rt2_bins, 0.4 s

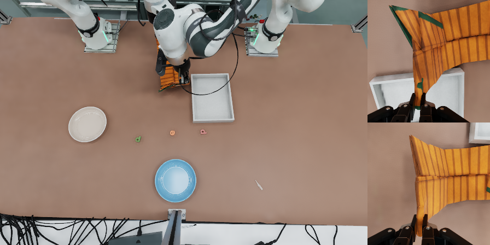R 119 -109 183, 0 0 -100, 100 7 0, 12. L 369 38 187, -3 20 -98, -100 7 5, 12. Camera 838 24 930, -32 0 -95, -2 100 1

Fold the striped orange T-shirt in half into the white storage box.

0 169 156 165 128 129 128 254 142 152 165 131 127 130 255
